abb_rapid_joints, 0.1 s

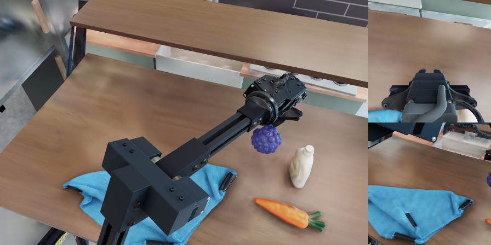R joints -25 31 -20 18 63 -44, 435 -154 72, 35 8 -93, 21 -98 0, 16. Camera 14 -137 556, 57 22 -79, 36 -93 0
MoveAbsJ [-24.8,30.8,-19.9,18.3,62.9,-43.5], vmax, fine, tool0;
g_MoveTo 16.0;

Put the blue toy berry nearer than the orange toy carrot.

MoveAbsJ [-27.6,22.3,-8.7,19.6,60.2,-46.5], vmax, fine, tool0;
g_MoveTo 10.3;
